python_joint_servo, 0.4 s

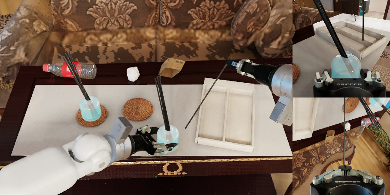R joints 38 28 -57 92 -43 28 -23, 697 -209 298, 80 44 -40, -19 83 52, 2. L joints -16 -52 64 -88 -79 17 3, 643 -52 36, 51 -71 -49, -81 -59 0, 68. Camera 8 -3 886, 69 2 -72, 1 -100 -2
right.servo_j([0.657, 0.481, -0.995, 1.606, -0.752, 0.493, -0.405])
right.gripper.move(0.002)
left.servo_j([-0.280, -0.908, 1.118, -1.536, -1.383, 0.303, 0.047])
left.gripper.move(0.068)

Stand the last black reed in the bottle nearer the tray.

right.servo_j([0.709, 0.539, -0.989, 1.653, -0.897, 0.562, -0.352])
right.gripper.move(0.000)
left.servo_j([-0.279, -0.908, 1.121, -1.536, -1.382, 0.305, 0.046])
left.gripper.move(0.058)
